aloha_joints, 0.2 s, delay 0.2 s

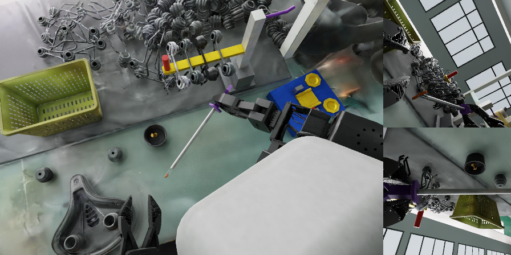R joints -19 -75 61 -143 49 24 16, 391 -92 239, 67 58 -45, 24 41 88, 24. L joints 69 16 1 -121 -32 -38 22, 203 178 221, 97 -25 1, -21 -84 -50, 45. Camera 152 58 894, 27 -9 -96, -30 -95 0
[1.203, 0.274, 0.014, -2.103, -0.553, -0.666, 0.389, 0.48, -0.334, -1.315, 1.066, -2.491, 0.856, 0.414, 0.281, 0.25]

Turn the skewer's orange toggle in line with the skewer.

[1.080, 0.290, -0.064, -1.999, -0.661, -0.613, 0.579, 0.49, -0.249, -1.183, 1.008, -2.459, 0.835, 0.448, 0.347, 0.00]
